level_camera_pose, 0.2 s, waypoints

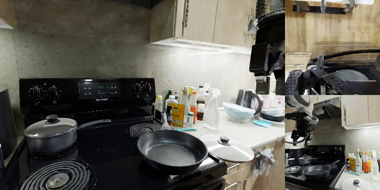R 296 58 323, -1 99 -17, -89 -9 -45, 88. Camera 422, 1 20 98, 100 -3 0
R574514331499599483411491455088

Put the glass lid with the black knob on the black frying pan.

R577517337499599484411492454088
